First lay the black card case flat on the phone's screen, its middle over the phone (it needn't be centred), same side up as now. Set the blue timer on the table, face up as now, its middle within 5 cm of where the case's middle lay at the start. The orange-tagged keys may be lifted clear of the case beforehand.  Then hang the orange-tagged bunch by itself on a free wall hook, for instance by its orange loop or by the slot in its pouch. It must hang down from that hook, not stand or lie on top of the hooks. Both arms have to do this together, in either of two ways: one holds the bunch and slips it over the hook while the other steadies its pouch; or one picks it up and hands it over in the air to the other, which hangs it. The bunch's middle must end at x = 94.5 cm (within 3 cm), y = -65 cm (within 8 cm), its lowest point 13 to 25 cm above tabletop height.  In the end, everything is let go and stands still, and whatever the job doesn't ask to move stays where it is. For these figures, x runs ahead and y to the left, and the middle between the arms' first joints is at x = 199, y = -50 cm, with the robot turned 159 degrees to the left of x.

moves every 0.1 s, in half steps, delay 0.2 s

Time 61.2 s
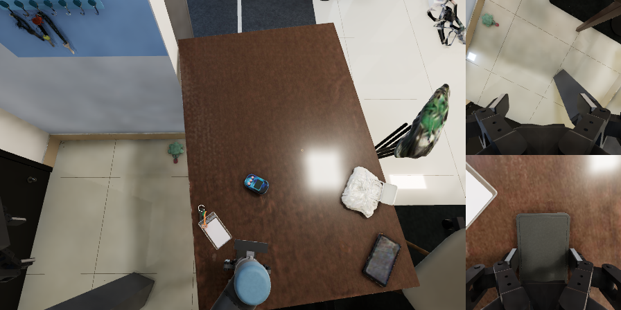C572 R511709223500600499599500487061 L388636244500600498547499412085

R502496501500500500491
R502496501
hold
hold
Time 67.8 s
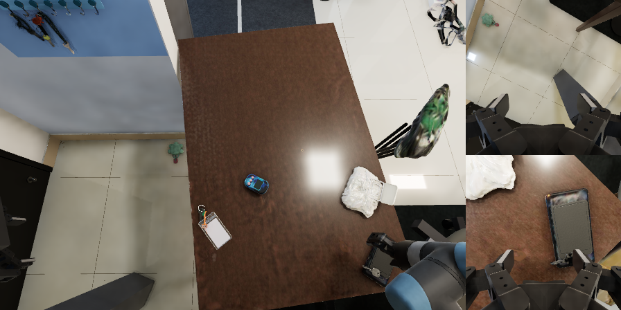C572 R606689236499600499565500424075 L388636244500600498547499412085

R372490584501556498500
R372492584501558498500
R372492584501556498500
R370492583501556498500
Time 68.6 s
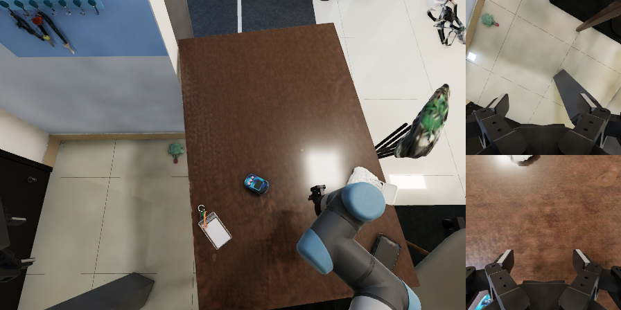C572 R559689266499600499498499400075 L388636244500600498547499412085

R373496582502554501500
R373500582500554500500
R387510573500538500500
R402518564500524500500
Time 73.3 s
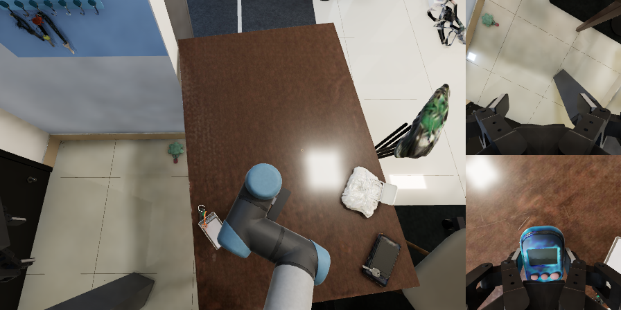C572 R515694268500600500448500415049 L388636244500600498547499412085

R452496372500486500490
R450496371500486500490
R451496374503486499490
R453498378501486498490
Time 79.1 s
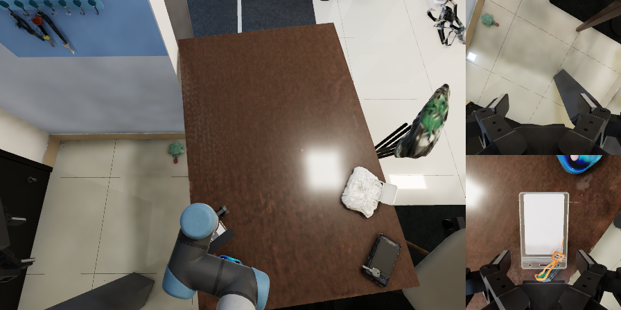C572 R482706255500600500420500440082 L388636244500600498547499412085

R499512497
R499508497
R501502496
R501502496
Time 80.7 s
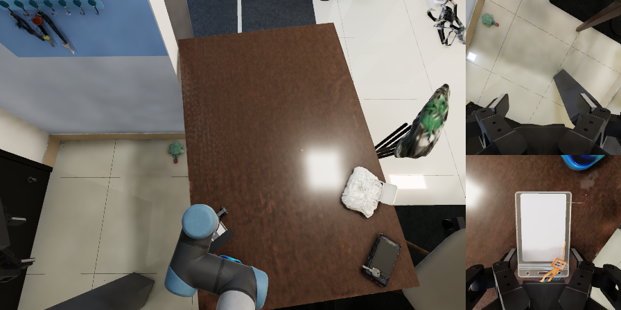C572 R482709255500600500420500440063 L388636244500600498547499412085

R500434500500500500460 L542508507509500480500
R501412503 L552510509513500475500
R501380506499488512490 L571512513519500465500
R503368509496476524490 L585514515521500459500
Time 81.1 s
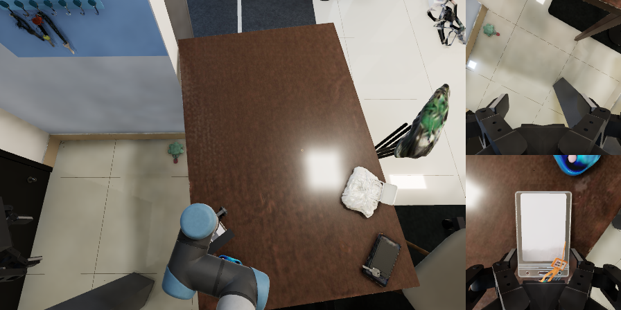C572 R482700254499600499420499440063 L394637246511599504547498411085

R503374514490462539490 L598516517524500451500
R503392517487454547490 L602518517525500449500
R503414517487450554490 L605518517528500449500
R504426515489450555490 L605518517528500449500
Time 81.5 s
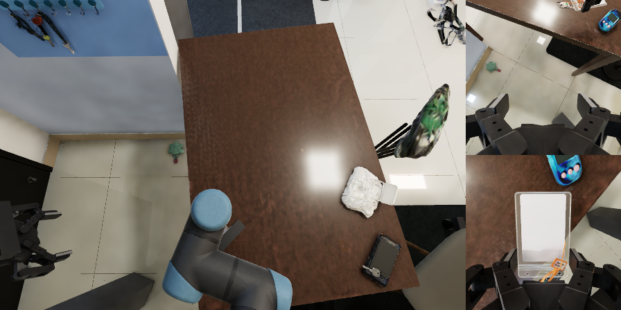C572 R482679256480597491436480426063 L411639249538590519546499411085

R504436515493452556490 L605518517526500448500
R504438515496454558490 L605518517526500448500
R504438515501458562490 L603520516525500449500
R506438516505460564490 L603520516527500450500
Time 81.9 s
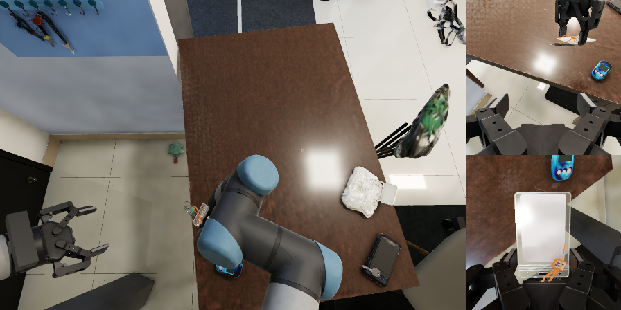C572 R482666258452584475474459413063 L430641253565568533546499411085

R506438516508464566490 L602520517527500450500
R505438518509466567490 L602520517528500449500
R503440517513472570490 L602522517525500449500
R506440516516474569490 L602520517525500449500
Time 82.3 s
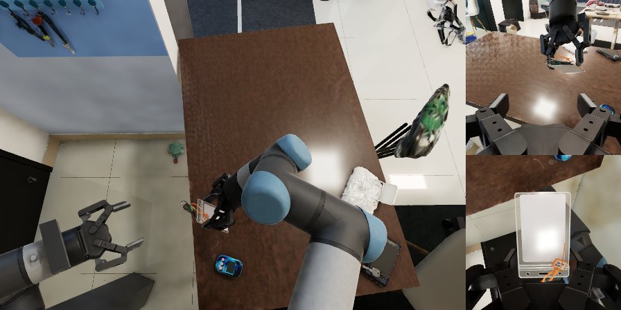C572 R483654261429560462513459410063 L449644256583536543546500411085

R507440515517480570490 L598518517525498454500
R506440516518482569490 L589516515523498455500
R505448513514488561490 L572514511519500465500
R505456513512492552490 L559512509516500470500
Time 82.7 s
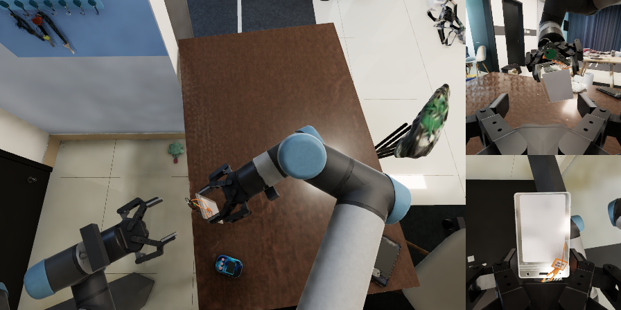C572 R484643263415529456540481411063 L467647259588502547547500412085

R506470509509496536490 L543508505511500481500
R504480508508498527490 L534508504509500484500
R502492504504500512490 L518504503505500493500
L507504500
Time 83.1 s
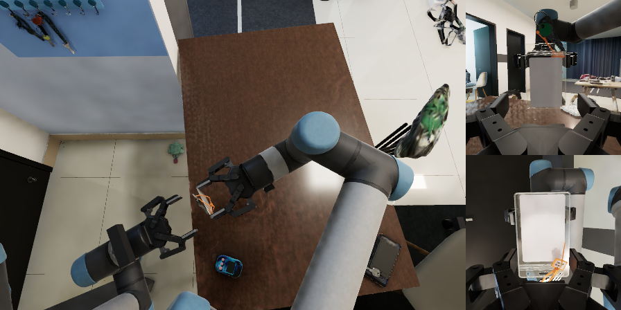C572 R484636265412509453547499412063 L476648261587484546547500412085

hold
hold
hold
hold
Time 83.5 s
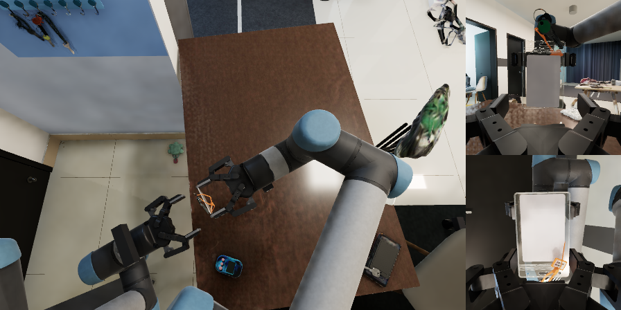C572 R485636265412507454547500412063 L477649261587483546547500412085

L514496507
L527492517502500501500
L543486525503500502500
L548482529
L543484525
L532486520
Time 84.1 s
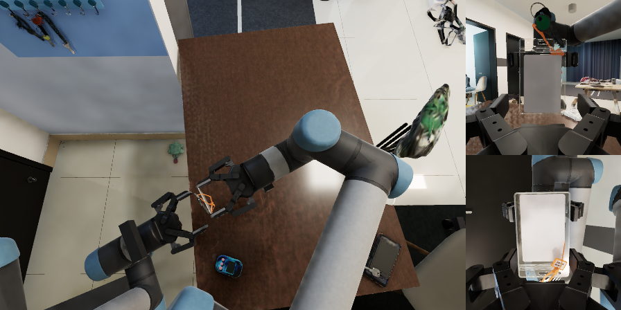C572 R485636265412507454547500411063 L483647264587484546547502412085

L515492510
L505496506
hold
hold
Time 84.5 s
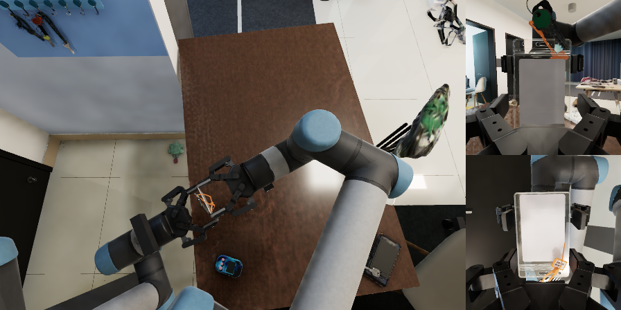C572 R485636265412507454547500411063 L488646267587483546547502412085

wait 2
L500498500502500501460
L500498500502500501460
L500498500500500500460
L500498500500500500460
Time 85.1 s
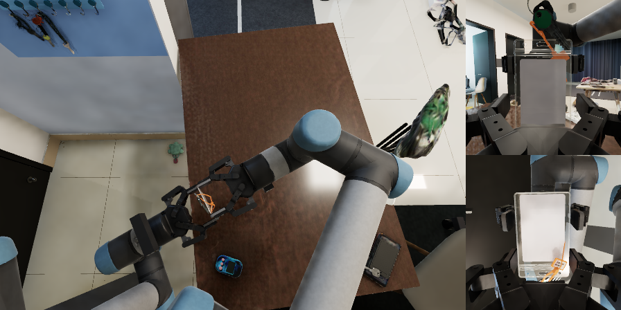C572 R485636265412507454547500411063 L488646267587483546547503412067

L500498500500500500460
L500498500500500500460
R500500500500500500522 L500498500500500500460
R500500500500500500522
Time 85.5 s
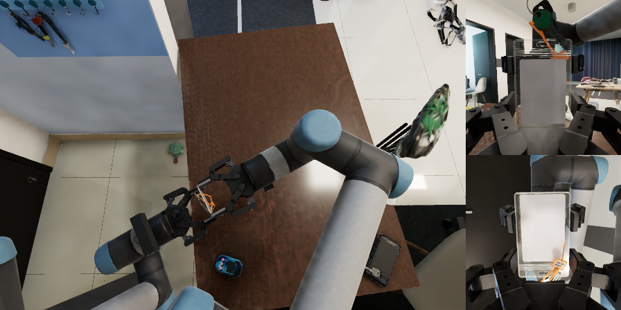C572 R485636265412507454546500411063 L488646267587483546547503412064

R500500500500500500522
R498500499500500500515
R509500504 L484502491
R519500511 L468506483
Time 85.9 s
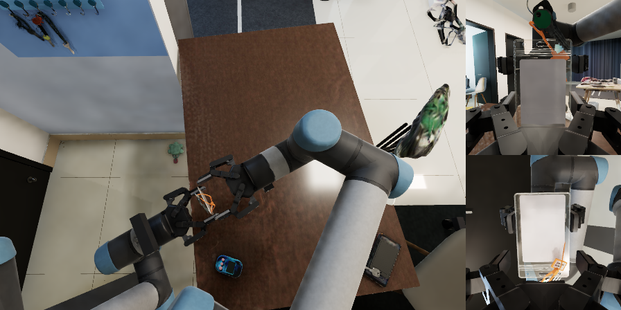C572 R485636265412507454546500411085 L488645267587483546547503412064

R535498519 L434512486498498499490
R543496522 L414514494498494499490
R540498520 L402510547496488499490
R530498513 L409506593493484500490
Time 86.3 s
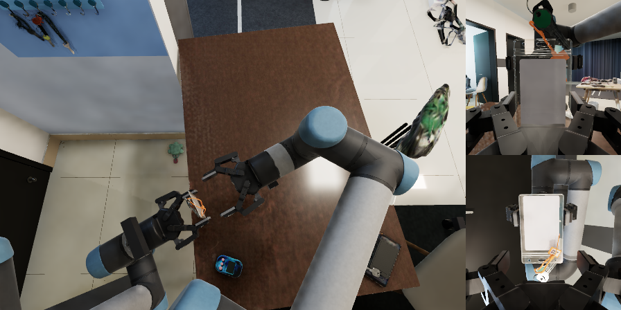C572 R490635268412507454546500411085 L478647265587483547548502412063

R514500507 L411502628491482499490
R506500502 L413502627491482499490
L413504627491480499490
L414506628491480499490
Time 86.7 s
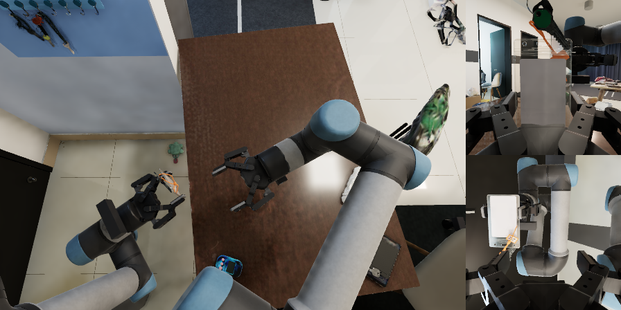C572 R493635270412507454546500411085 L461648284581485557557498418063

L415506626491480499490
L414506628489482498490
L414508628488482499490
L414510628488482499490
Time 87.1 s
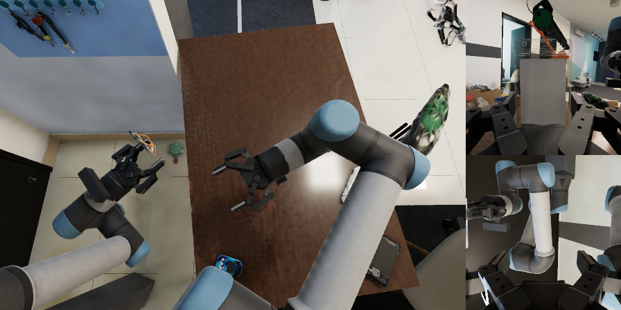C572 R493635270412507454546500411085 L445648307573488567567493426064

L414510628491480499490
L414512628491480499490
L414512628491480499490
L414512628491482499490
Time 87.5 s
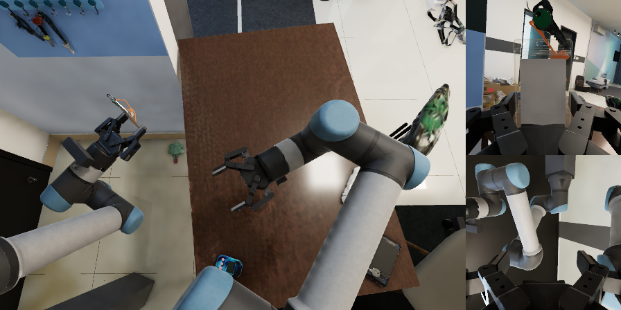C572 R493635270412507454546500411085 L429648331564491576575488435064

L414512628491482499490
L414512628491480499490
L415512626489480498490
L414512625492480497490
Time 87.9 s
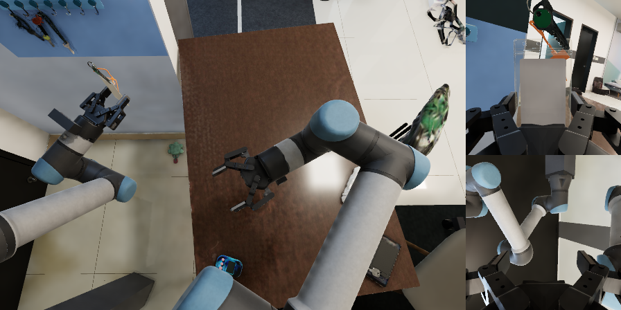C572 R493635270412507454546500411085 L414648354554495584582484446064

L424512610492484497490
L434514595494486498490
L453512567494490498490
L465512551496492499490
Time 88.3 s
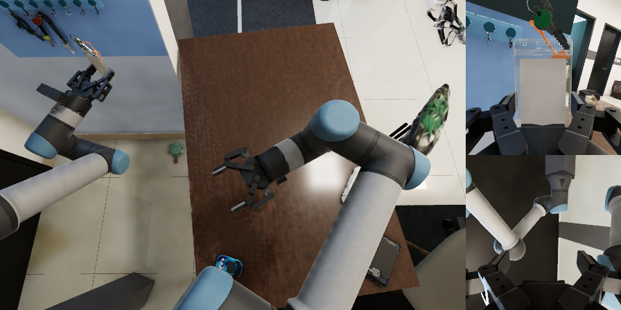C572 R493635270412507454546500411085 L400649374545497589587480456064

L483512525
L492512512
L499512502
L499510502
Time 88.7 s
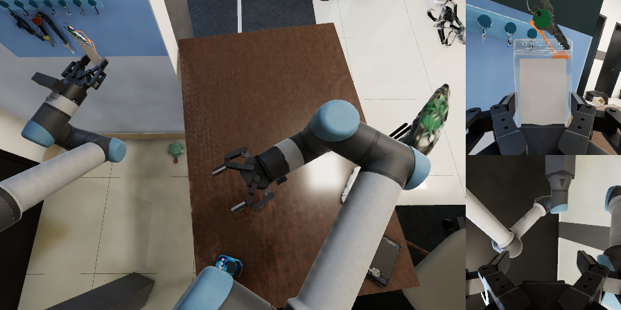C572 R493635270412507454546500411085 L395649381542499591589480459064

L499510502
L499510502
L499508502
L499504502
hold
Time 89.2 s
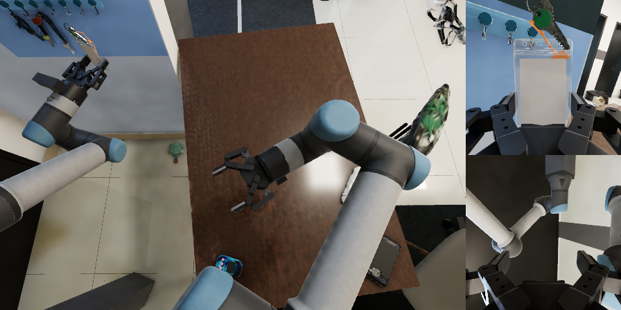C572 R493635270412507454546500411085 L395650381542499591589479459064

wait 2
L496498517
L492496533
L485492565
L480492581
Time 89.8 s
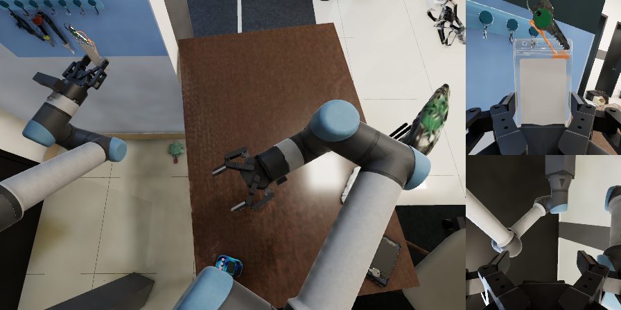C572 R493635270412507454546500411085 L394650384541499591589479459064

L481494587
L484500576
L490504556
L493506542
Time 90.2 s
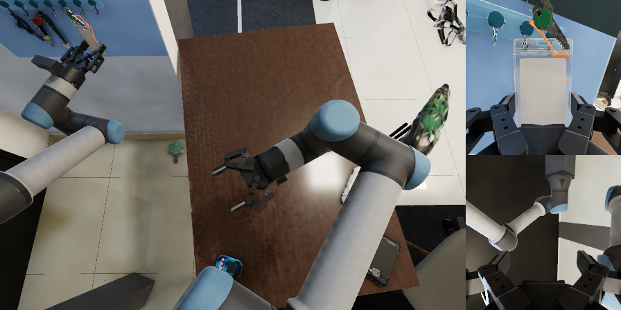C572 R493635270412507454546500411085 L391648398541499591589479459064

L499506519
L500502507
hold
hold
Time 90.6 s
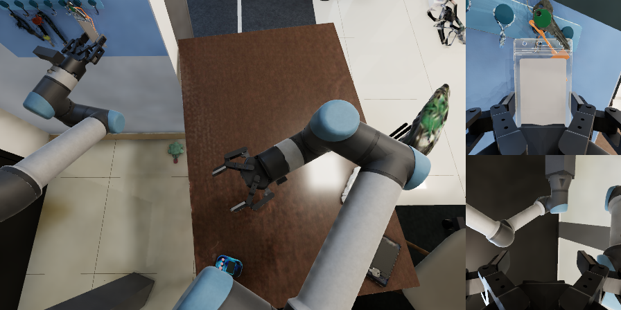C572 R493635270412507454546500411085 L390649403541499591589479459064

hold
L502504501497500501490
L503510502
L502512504
L502510504
L502510504
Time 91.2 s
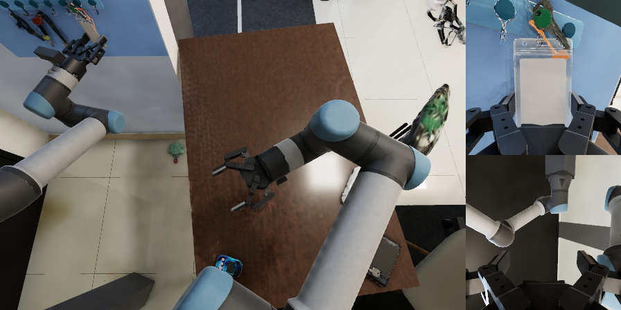C572 R493635270412507454546500411085 L390651404541500591589479460064

L503512502
L503512502
L502512504
L502506504
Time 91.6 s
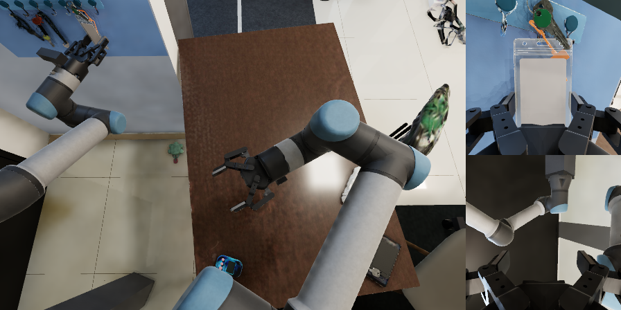C572 R493635270412507454546500411085 L390653404541500591589479460064

L503502502
hold
hold
L503500499500500500521
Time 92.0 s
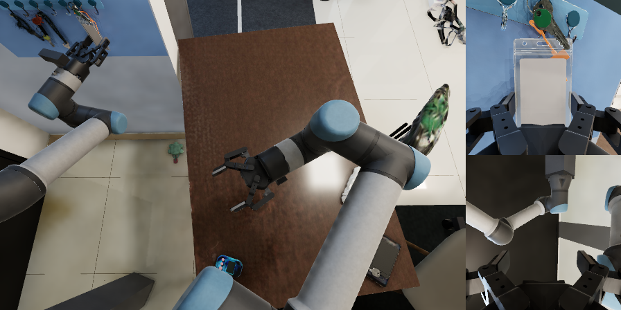C572 R493635270412507454546500411085 L390654405541500591589479460064

L503500499500500500521
L503500499500500500521
L501498498500500500514
hold
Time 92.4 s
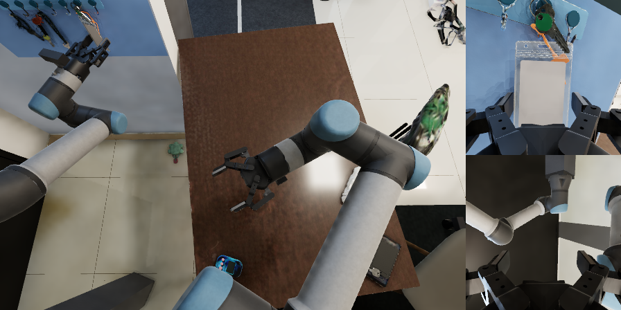C572 R493635270412507454546500411085 L390654405541500591589479460083

hold
L495496487
L488498472
L474498443
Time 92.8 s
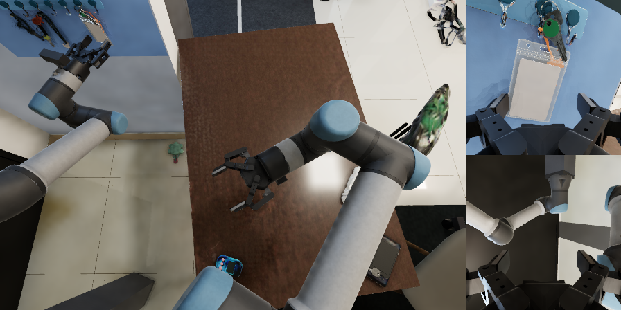C572 R493635270412507454546500411085 L390654404541501591589479460085

L463494423
L456492412
L456490412
L464490432
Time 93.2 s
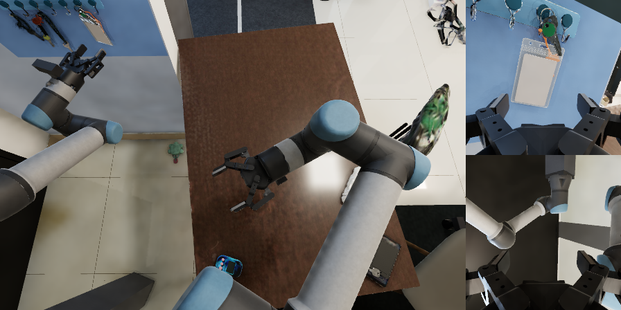C572 R493635270412507454546500411085 L385655392541501591589479460085

L474490450
L486492478
L492494490
L496494499
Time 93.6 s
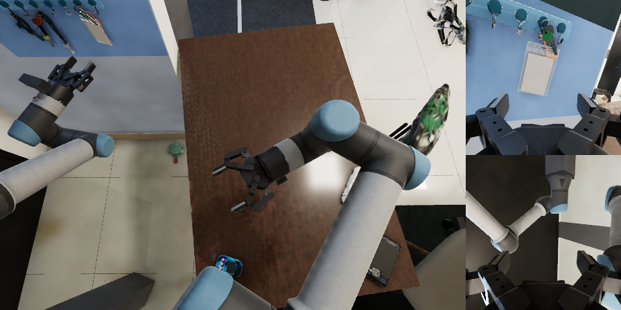C572 R493635270412507454546500411085 L381654382541501591589479460085

L496494499
L497494498
L498496499
hold
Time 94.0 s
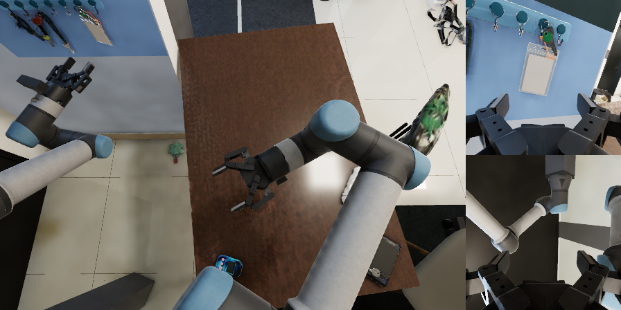C572 R493635270412507454546500411085 L380654382541500591589479460085

hold
hold
hold
hold
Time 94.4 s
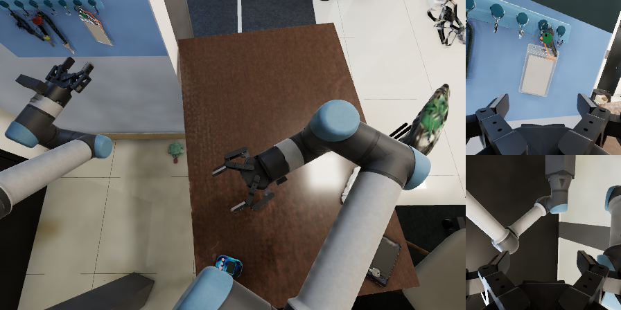C572 R493635270412507454546500411085 L380653382541500591589479460085

hold
hold
hold
hold
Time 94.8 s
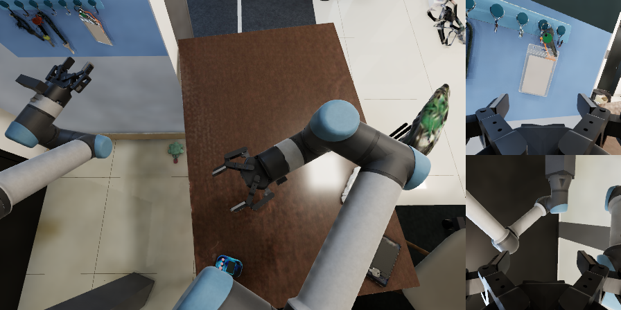C572 R493635270412507454546500411085 L380653382541500591589479460085

hold
hold
hold
hold
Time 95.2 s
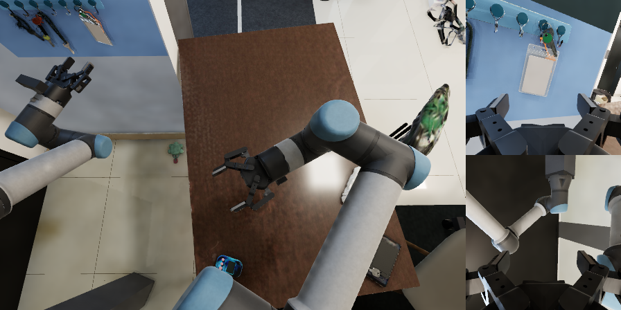C572 R493635270412507454546500411085 L380653382541500591589479460085

done
